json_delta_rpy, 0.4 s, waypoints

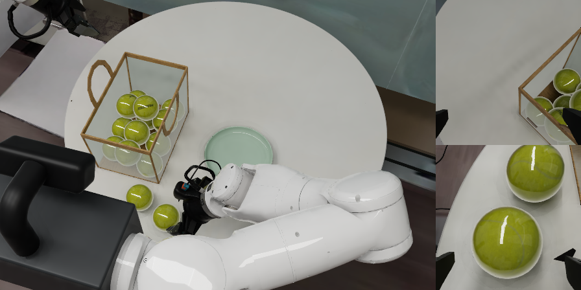R 262 -77 70, 1 59 -81, 100 -1 1, 88. L 582 239 307, 42 -42 -81, -71 -70 0, 87. Camera -200 -302 1165, 52 14 -84, 27 -96 1

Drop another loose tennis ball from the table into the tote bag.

{"right": {"position": {"x": 0.2, "y": 26.9, "z": -37.5}, "rotation": {"roll": 0.0, "pitch": 0.3, "yaw": 0.1}, "grip": 0.78}, "left": {"position": {"x": -0.1, "y": 0.1, "z": -0.1}, "rotation": {"roll": -0.1, "pitch": 0.0, "yaw": 0.0}, "grip": 0.81}}
